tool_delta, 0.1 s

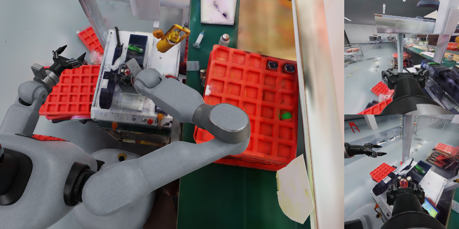R -195 968 476, -39 76 51, 79 0 61, 59. L -444 946 590, 37 28 88, 92 -2 -38, 102. Camera 1116, 1 96 27, 100 -1 0

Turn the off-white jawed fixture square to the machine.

R501499499507500492459
